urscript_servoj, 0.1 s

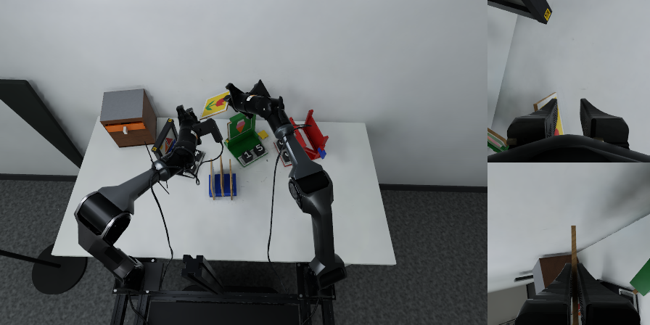R joints 23 128 -124 31 40 40, 550 18 251, 58 63 -52, -21 -51 -84, 5. L joints -34 96 -70 85 36 -28, 474 137 254, 92 9 -38, 33 33 89, 26. Camera -98 -50 1001, 47 1 -88, 3 -100 1
servoj([0.4087, 2.2333, -2.1642, 0.5369, 0.6932, 0.6961]) # right
rq_move(243) # right
servoj([-0.5916, 1.6797, -1.2267, 1.4806, 0.6216, -0.4965]) # left
rq_move(189) # left

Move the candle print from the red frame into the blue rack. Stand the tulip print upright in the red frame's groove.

servoj([0.2817, 2.0894, -2.0487, 0.5606, 0.7642, 0.4500]) # right
rq_move(255) # right
servoj([-0.5914, 1.6843, -1.2169, 1.4544, 0.6315, -0.4845]) # left
